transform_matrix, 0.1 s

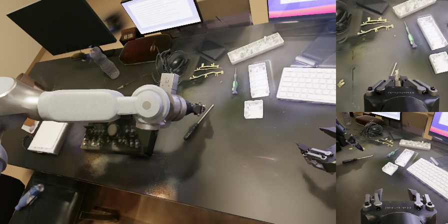R 397 -255 157, 61 48 -64, 62 -79 0, 61. L 523 53 82, 49 -9 -87, -16 -99 2, 13. Camera 146 -206 710, 44 48 -76, 23 -88 -41
right matrix: 0.501 0.618 0.606 0.397 0.393 -0.786 0.476 -0.255 0.771 -0.001 -0.637 0.157; gripper: 0.061
left matrix: 0.857 -0.159 0.490 0.523 -0.130 -0.987 -0.093 0.053 0.498 0.016 -0.867 0.082; gripper: 0.013

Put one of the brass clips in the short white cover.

right matrix: 0.501 0.618 0.606 0.397 0.393 -0.786 0.477 -0.255 0.771 -0.001 -0.637 0.158
left matrix: 0.824 -0.303 0.478 0.534 -0.251 -0.953 -0.172 0.030 0.507 0.022 -0.862 0.083; gripper: 0.005
